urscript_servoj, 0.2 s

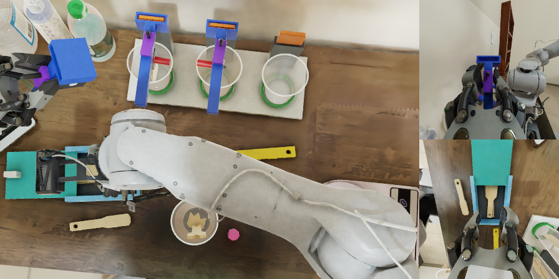R joints -26 -95 3 -72 -37 -22 64, 299 199 75, -6 38 -92, 98 18 0, 43. L joints 68 -17 -44 -99 46 -34 59, 390 225 359, 42 -83 37, -89 -46 0, 19. Camera 227 -1 1007, 16 2 -99, 14 -99 0
servoj([-0.4564, -1.6591, 0.0545, -1.2504, -0.6434, -0.3775, 1.1245]) # right
rq_move(164) # right
servoj([1.1878, -0.2940, -0.7618, -1.7192, 0.7976, -0.5883, 1.0258]) # left
rq_move(214) # left

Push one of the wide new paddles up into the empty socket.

servoj([-0.4635, -1.6824, 0.0454, -1.2135, -0.6551, -0.3751, 1.1140]) # right
rq_move(163) # right
rq_move(255) # left
